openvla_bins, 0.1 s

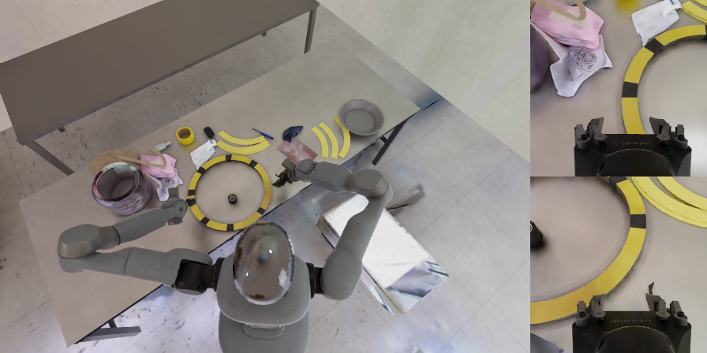R 61 19 1528, -42 16 89, 55 -74 39, 63. L -398 126 1417, -10 -4 99, 98 -18 10, 71. Camera 1431, 0 -45 -89

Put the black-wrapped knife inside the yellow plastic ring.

135 125 130 128 128 128 161 128 128 128 128 128 128 181
